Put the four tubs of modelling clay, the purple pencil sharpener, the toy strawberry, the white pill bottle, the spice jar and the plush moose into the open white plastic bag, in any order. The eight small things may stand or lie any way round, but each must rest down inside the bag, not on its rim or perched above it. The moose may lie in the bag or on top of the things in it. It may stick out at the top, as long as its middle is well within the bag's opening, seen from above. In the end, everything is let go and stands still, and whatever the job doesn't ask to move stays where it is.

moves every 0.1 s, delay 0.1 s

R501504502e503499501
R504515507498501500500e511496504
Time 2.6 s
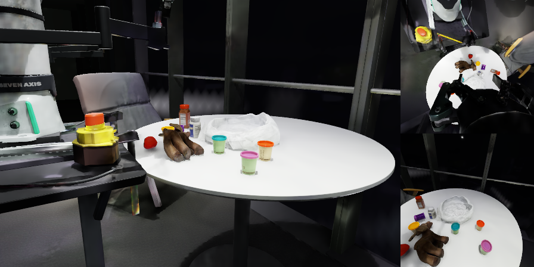C515 R470468448482596523478473594084e371378394

R507533515495502500500e523493510
R509554525492503500500e537489517
R507575533489503500500e550487526
R502591537488502499500e561488534
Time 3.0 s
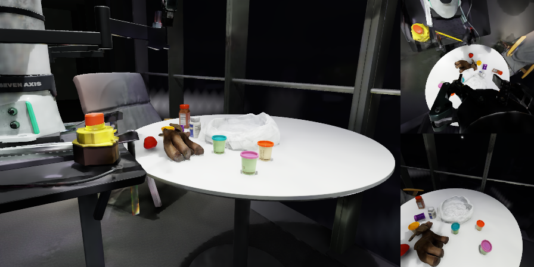C515 R472479454483597519479477595084e379376398

R495602538487502499500e568491542
R485607535487501498500e570496549
R476607532487500497500e569502554
R467603527488499497500e565508557
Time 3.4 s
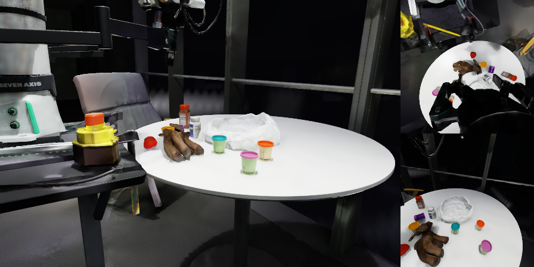C515 R469505464484598509480487597084e394374407

R460595522490499497500e558513556
R457584516493499497500e550517553
R459570510495499497500e541518547
R465553505496499498500e530517538
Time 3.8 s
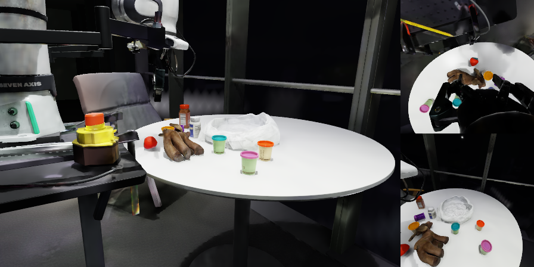C515 R457532471486599500478497597084e410377423

R476535502498499498500e519512526
R489518500e510507514
R497507498
hold
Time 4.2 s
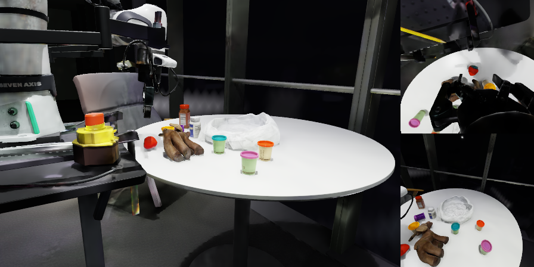C515 R449544473487599497476500597084e417381432

R501498498
R500498498
R500498498
R500498498
R499498498
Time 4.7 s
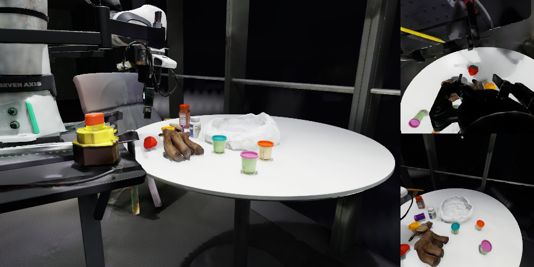C515 R449544473488599498477499597084e417381433

R500498498
R500498498
R500498499
R500498499
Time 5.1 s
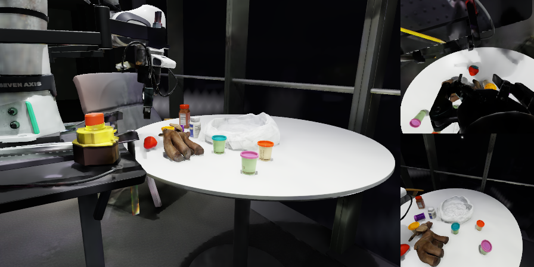C515 R449544472488599498477500597084e417381432

hold
hold
hold
hold
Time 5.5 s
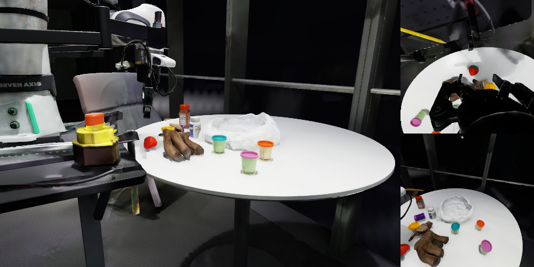C515 R449544472489599498477500597084e417381432

hold
R503514501499503501500
R506527503499507501500
R507540503499510501500
R508551504499511501500
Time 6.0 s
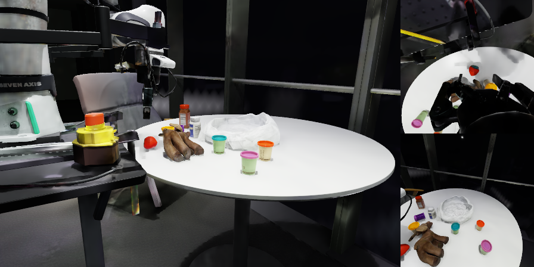C515 R449545472489599498480500598084e418382433

R507556505500509501500
R505558505500507502500
R503553506500504502500
R502547507500503502500
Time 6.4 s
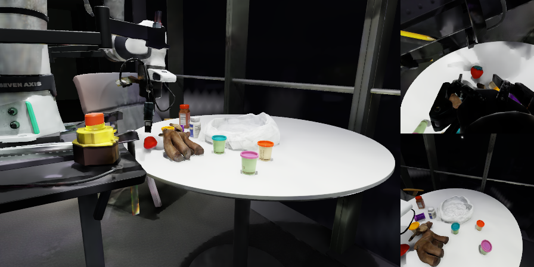C515 R450559471489599498487500599084e429390442

R501534508500502502493
R501524508501502501493
R501516507501502501487
R500511506501502501493
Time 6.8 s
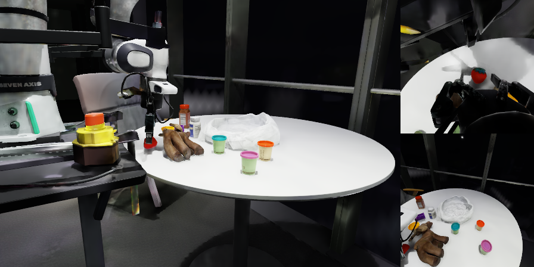C515 R451565472489599498488501599077e435396447

R500509505500501501487
R500509504500501501493
R499510504500501501487
R499510503500501501493
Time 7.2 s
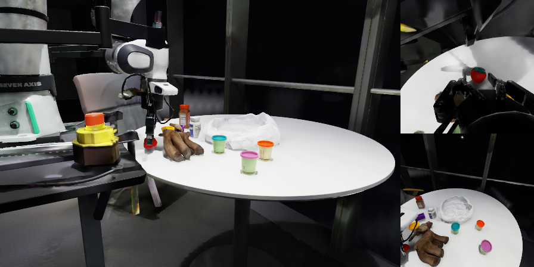C515 R451566472489599498488500599062e435397447

R499510503500501501460
R499509503500500501460
R499507503501500501460
R499507503501500501460
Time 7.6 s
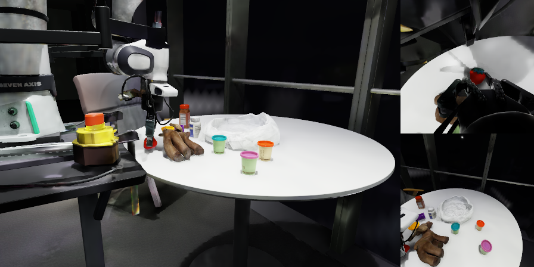C515 R451567472489599498489501599042e436398448

R499492502500500501460
R499476502500500501460
R499453501500499501460
R498431500
